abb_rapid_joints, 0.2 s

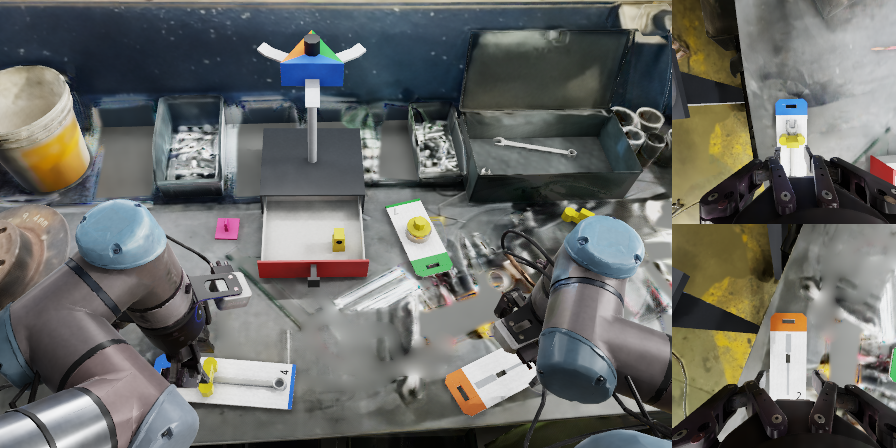R joints 66 -98 144 -136 -89 42, 339 -313 42, 0 1 -100, 91 42 0, 74. L joints 48 -101 139 -132 -96 53, 325 157 84, -3 -13 -99, 100 -8 -2, 40. Camera 5 3 847, 59 -4 -81, -3 -100 3
T_ROB_R: MoveAbsJ [66.0,-98.3,144.1,-135.5,-89.3,41.6], vmax, fine, tool0;
T_ROB_R: g_MoveTo 74.5;
T_ROB_L: MoveAbsJ [48.3,-100.8,139.3,-132.1,-96.2,53.3], vmax, fine, tool0;
T_ROB_L: g_MoveTo 39.6;

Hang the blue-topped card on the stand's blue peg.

T_ROB_R: g_MoveTo 74.7;
T_ROB_L: MoveAbsJ [50.0,-99.4,140.8,-137.3,-99.4,54.7], vmax, fine, tool0;
T_ROB_L: g_MoveTo 39.7;
